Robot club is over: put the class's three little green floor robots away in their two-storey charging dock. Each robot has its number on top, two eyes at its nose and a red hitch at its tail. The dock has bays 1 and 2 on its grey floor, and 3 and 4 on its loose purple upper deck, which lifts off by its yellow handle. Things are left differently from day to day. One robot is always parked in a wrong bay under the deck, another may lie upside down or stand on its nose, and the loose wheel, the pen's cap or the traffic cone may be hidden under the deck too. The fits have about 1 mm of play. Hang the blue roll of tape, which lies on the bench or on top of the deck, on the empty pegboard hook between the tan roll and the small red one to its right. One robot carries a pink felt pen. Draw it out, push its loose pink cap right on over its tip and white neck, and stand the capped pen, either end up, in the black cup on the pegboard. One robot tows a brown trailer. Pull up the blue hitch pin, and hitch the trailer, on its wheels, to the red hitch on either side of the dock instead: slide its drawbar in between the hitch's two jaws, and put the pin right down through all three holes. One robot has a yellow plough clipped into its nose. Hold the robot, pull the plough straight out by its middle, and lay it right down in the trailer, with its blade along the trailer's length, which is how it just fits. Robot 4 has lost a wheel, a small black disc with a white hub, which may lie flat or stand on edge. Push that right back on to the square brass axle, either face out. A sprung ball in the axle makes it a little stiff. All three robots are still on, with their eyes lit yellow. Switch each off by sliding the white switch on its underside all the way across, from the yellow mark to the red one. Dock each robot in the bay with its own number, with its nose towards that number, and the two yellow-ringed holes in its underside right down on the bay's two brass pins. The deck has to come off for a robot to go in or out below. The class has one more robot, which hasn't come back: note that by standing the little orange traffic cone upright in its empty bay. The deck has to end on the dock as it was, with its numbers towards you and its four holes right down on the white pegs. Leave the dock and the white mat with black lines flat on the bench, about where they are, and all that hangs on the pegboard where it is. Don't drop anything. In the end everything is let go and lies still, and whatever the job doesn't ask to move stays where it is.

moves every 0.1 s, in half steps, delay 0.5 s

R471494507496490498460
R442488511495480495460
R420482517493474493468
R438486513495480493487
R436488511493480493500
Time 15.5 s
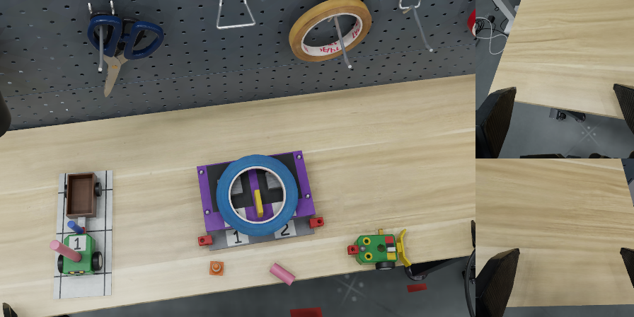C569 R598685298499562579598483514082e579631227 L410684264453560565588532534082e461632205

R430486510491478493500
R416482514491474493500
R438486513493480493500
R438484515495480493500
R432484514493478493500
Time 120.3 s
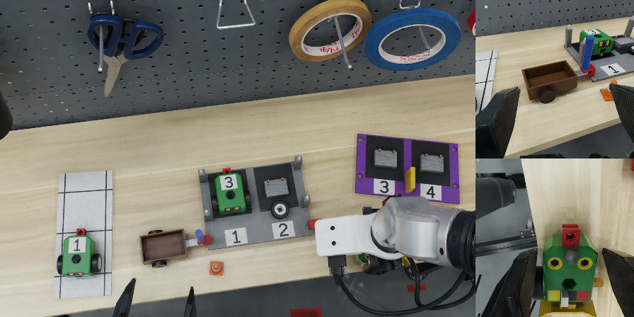C569 R547691287494600500496500600052e573611268 L477679274514523596599502485075e473635202

R500500498500500500490
R500500500500500500490
hold
hold
hold
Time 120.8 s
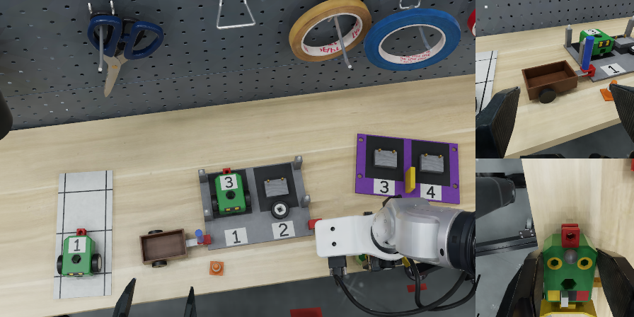C569 R548691287494600500496500600040e573610268 L477679274514523596599502485075e473635202

hold
R500482500 L504494500501500490500
R500464500 L508488501502502480500
R498450500 L510482501501502470500
R496448500 L512482499500504468500
R482456500496510514490 L510482501500504468500
R470466501493520527490 L510482501499504470500
R459470505490526537490 L512482501501504470500
R455470505487526541490 L512482499501506470500
R455468509489528539490 L512482501500506468500
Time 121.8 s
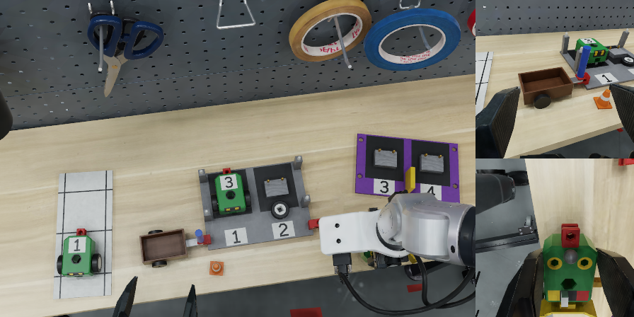C569 R549684287495600501495499600040e575607268 L478676274518519596598489484075e473635201

R456468511489528539490 L512482499500506468500
R456468511489528539490 L512482499500504468500
R456466513489528541490 L512482499499504470500
R458464513489530541490 L512482499499506470500
R458464513489530541490 L512480499501506470500
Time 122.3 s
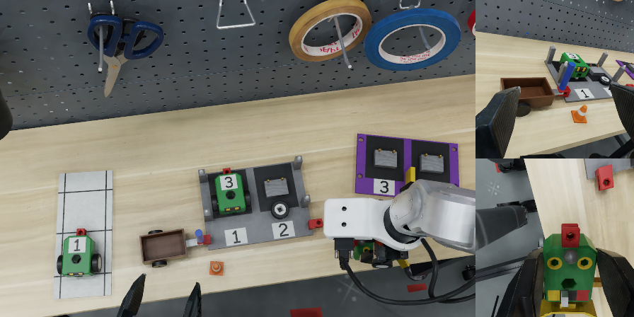C569 R543679287474596495512508599040e579604266 L480672274525514596593468480075e472634199

R458462513489530541490 L512482499502504468500
R458462515489528541490 L512482499500504468500
R458460515491528541490 L512482499500504468500
R460462515491530539490 L514480500500506468500
R458460515491530541490 L514480500501506470500
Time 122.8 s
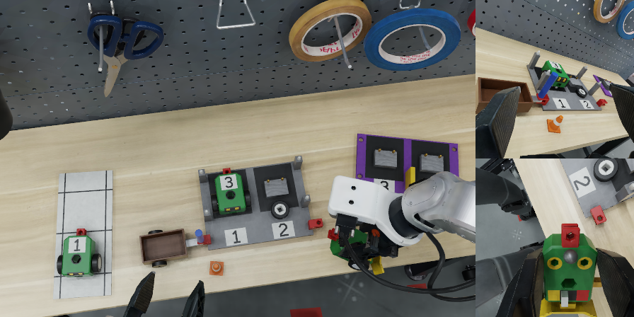C569 R536675287451587494526521594040e582605264 L482668275530508595584450478075e472633198

R460460517491530541490 L514480500501506470500
R460458517491530541490 L512480499501506470500
R458458517489530541490 L512480499500506468500
R458458515489530541490 L512480499500506468500
R458456515491528541490 L514480500502506468500
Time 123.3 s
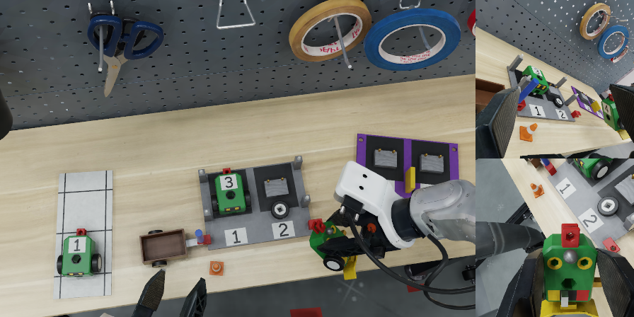C569 R528669288427569500538540583040e584608260 L485664275534499594568431475075e471633198

R460456515491528541490 L514478500502506468500
R460456515491528541490 L512478499502506468500
R460456513491530543490 L514476500502506468500
R464456514491530541490 L512478499502506468500
R464454514491530541490 L514478502502504468500
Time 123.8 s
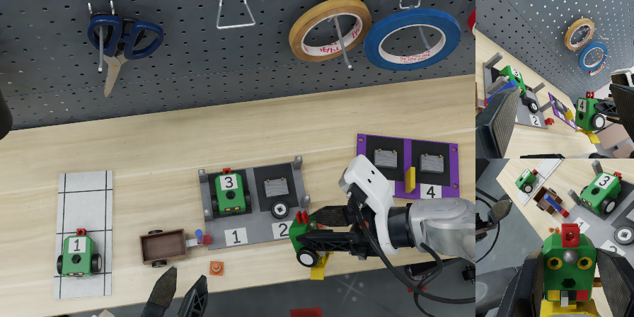C569 R520664289413548512542558570040e585613256 L487660275536491593550418472075e471633198

R464454514491528541490 L514478502502504468500
R464456514489528541490 L514476502502504468500
R466458512489528541490 L514476500502506468500
R468458512489528541490 L514476502502506466500
R469458510491528541490 L514476502504506466500
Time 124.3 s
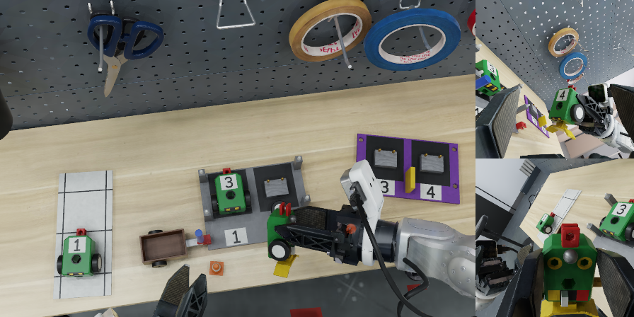C569 R513659290408528527538573557040e584619252 L489657275536483592532410471075e471633198

R471458511491530541490 L515474510504506468500
R471460511489530539490e456542459 L518472516501504470500
R479466510492524531490e462534461 L516478518501504478500
R485470508495516524490 L512484518501502488500
R489476505500510516490 L510490515
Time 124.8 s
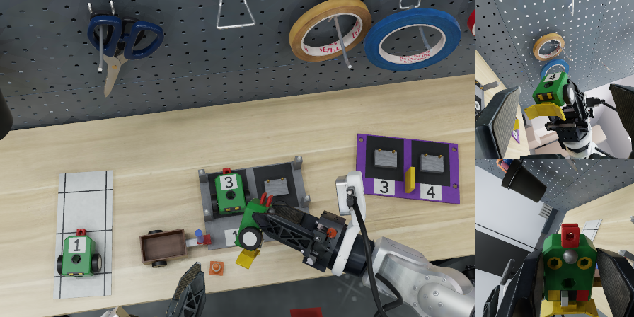C569 R505652292411504546525588541040e578627246 L491652275533474591509405470075e472633198

R488482501498510516490 L508492515
R488482499498510516490 L508490515
R490484497499506512490 L509492513
R495486495501504508490 L505492507
R495488495e491506487 L504494502
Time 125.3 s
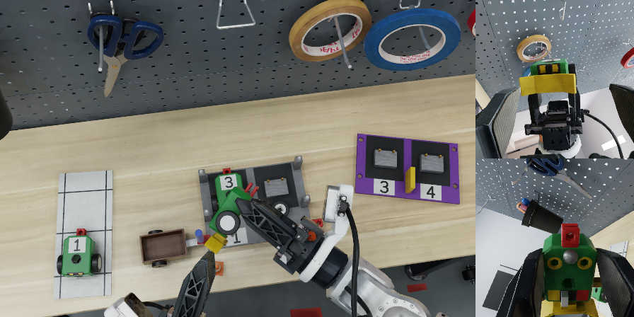C569 R500647294421490561512594531040e571634240 L493649279532469590496405469075e473634200

R495490495 L504496500
R495490493 L504496500
R495492493 L504496500
R495492493 L502496500
R495492495
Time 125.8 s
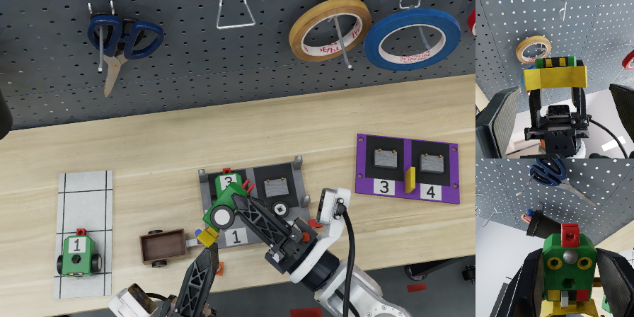C569 R499646295425487565509595529040e569635238 L494648281532469590496405469075e473635201

R496494496
R498496498
hold
hold
hold
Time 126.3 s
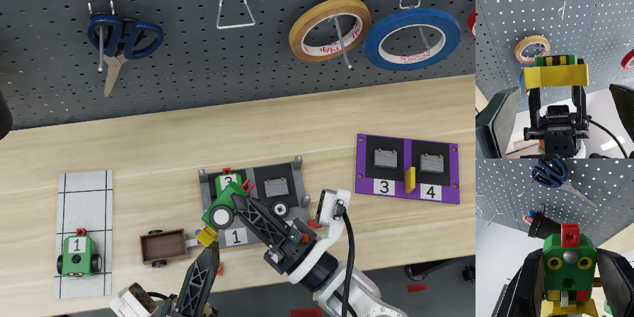C569 R499645294425486565508595530040e568635237 L494647281532469590496405468075e473635202

L505500513500504498500
L507498525502510496500
L510496531502508496500
L509496527
L505496523
L506494519
L504494515
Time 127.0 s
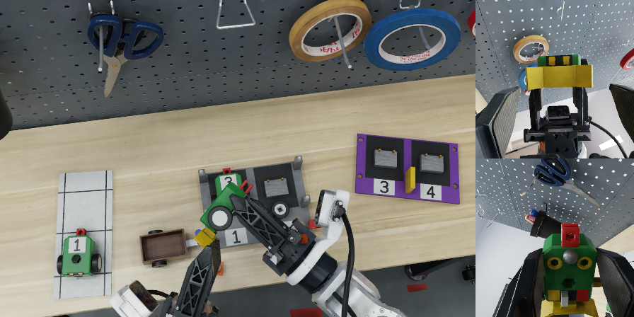C569 R499645294425485565507595530040e568636237 L494647282533468589494406468075e473635202

L504494515
L504492517
L504492517
L503494512
L501496508
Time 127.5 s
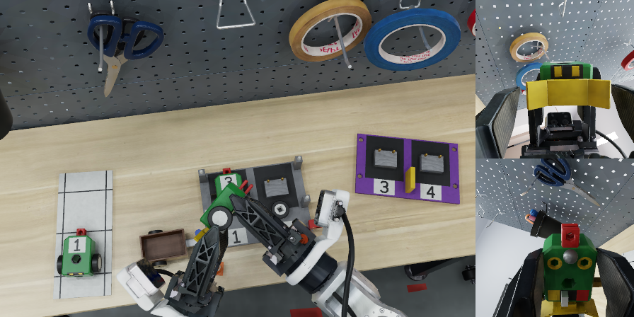C569 R499645294425485565507595530040e568636237 L496646288535467588492406468075e473637207

L499496506
L500496504
L500496504
L500498502500500500473
L500498502500500500473
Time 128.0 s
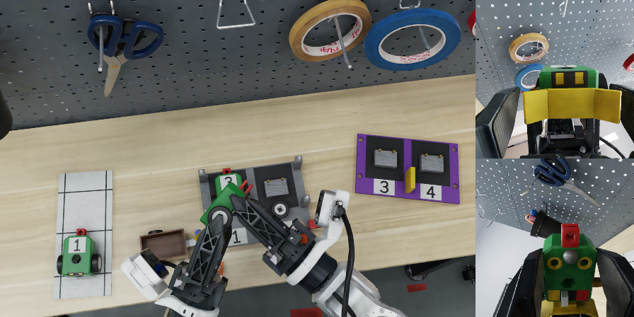C569 R499645294425485565507595530040e568636237 L497645290535467588492406468075e473638209

L500498502500500500484
L500500502500500500490
L500500500500500500490
L500500500500500500490
hold
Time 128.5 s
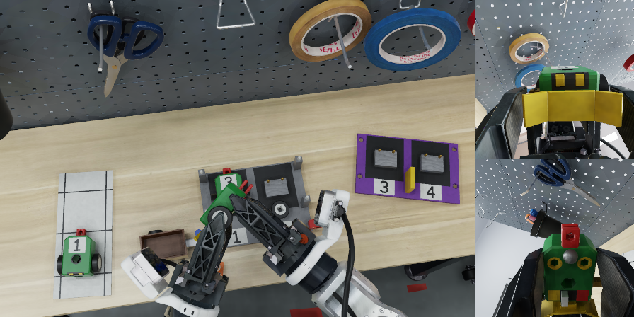C569 R499645294425485565507595530040e568636237 L498645290535467588492406468059e473638209

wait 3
R500500500500498500514
R500500500500498500510
R500502500498500500506
R502504502
R502504502
hold
hold
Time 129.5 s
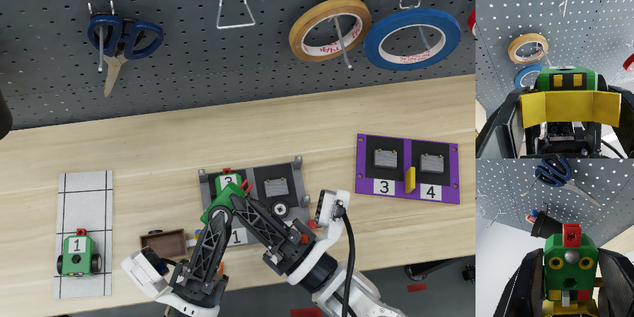C569 R498644294425484564506595531050e568636237 L498645290535468588492405468059e473638209

hold
hold
hold
R513504489 L493498505
R527506477 L489498509
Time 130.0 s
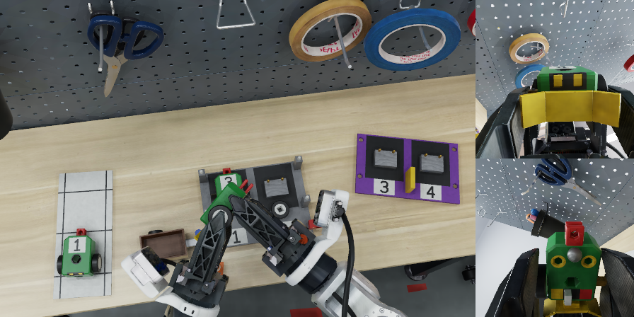C569 R499644294425485565507595530049e569635236 L498645290535468588492406468059e473638209

R536506468 L484498512
R538502468 L480500514
R525498479496502500500 L487502511506500515490
R515496490490504499500 L495504505515500530490
R506496499486506496500 L502506500521500541490
R508500499484508496500 L504506498523498543490
R508498499484508496500e501500476 L506506497525500543490
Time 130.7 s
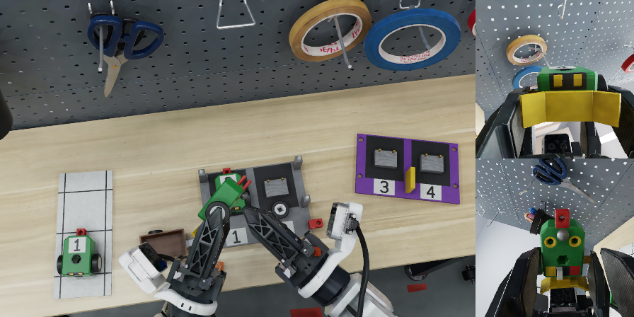C569 R504646289426486565507596528049e572635233 L496644292535466587492406467059e473638210

R510498499484508496500e499500476 L508506497525500545490
R508498501485508494500 L508506497525500545490
R504496498487506494500 L506506499523500545490
R504498498487508494500 L506506499523500545490
R506498499486508496500 L506506499525500543490
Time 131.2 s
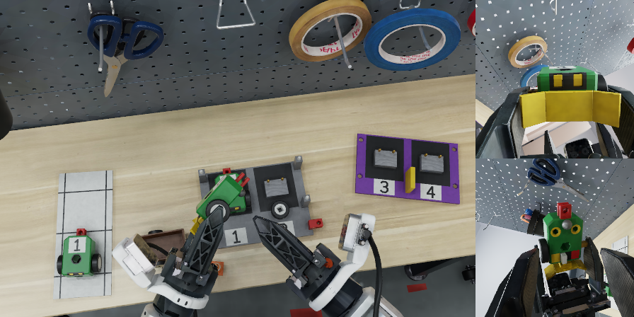C569 R506646287428494569511598519049e575633229 L497644292543464583513412454059e471638213

R508498499486508496500 L508506499525500543490
R506498497484508496500 L506506499525500543490
R506498497484508496500 L506506499525500545490
R506500497484508496500 L506506499525498545490
R506500497484508496500 L506506499525498545490
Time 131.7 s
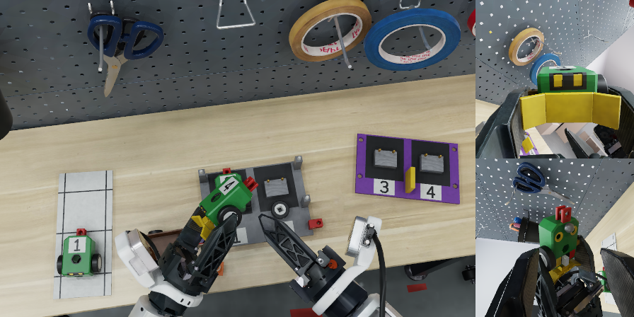C569 R508647287432505573515599507049e575633226 L499645292553464577535427441059e470638216

R508500497482508496500 L506506499525498543490
R508500497482508496500 L504506500525498543490
R506500497484508496500e488504482 L504504500525498543490
R506500497484508496500e486504482 L504504500525498545490
R506498497484508496500 L504504502525498543490
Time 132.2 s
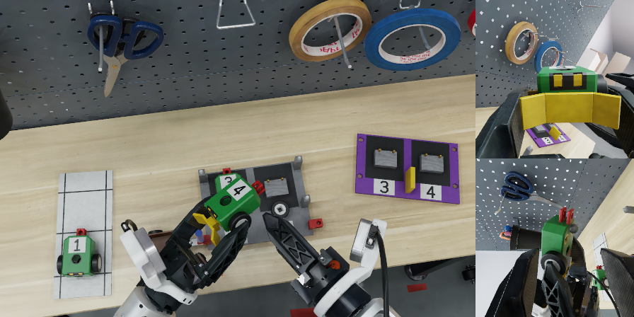C569 R509647287436515576519598496049e575633224 L501646291564469570554453430059e470638218

R506498497487506494500 L506504503525498543490
R507500495485508494500 L504502502525498543490
R507500495485508494500 L504504500525498543490
R507500495484508496500 L504500500527500541490
R507500495484508496500 L504500502527498541490
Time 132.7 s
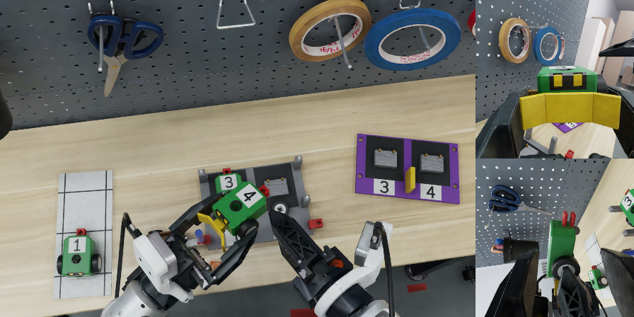C569 R511647287443528577521596480049e573634221 L503647290573479565564487424059e468638219

R507500495485508494500 L502498504529498542490
R506498497485508494500 L500498504529498542490
R504498496487506494500 L500500504527498541490
R504498496486506496500 L499498506529496542490
R506500497487506494500 L499498506527496541490
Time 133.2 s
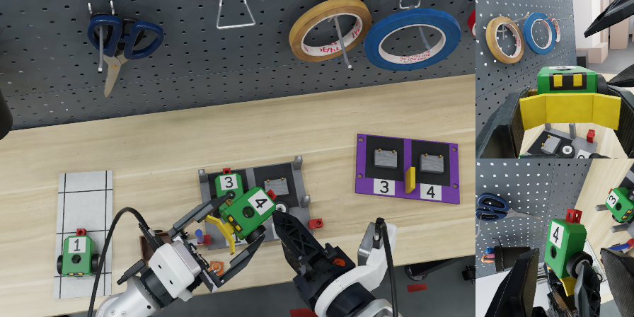C569 R512647286448540576522592467049e571635221 L506649289579491561562519424059e466637220

R504502498485508494500 L497500506527496541490
R504504502485508494500 L497500506527496541490
R499506508488506497500 L497498506526496539490
R497510512494504497500 L497498506522496533490
R494514513 L495496507521496529490
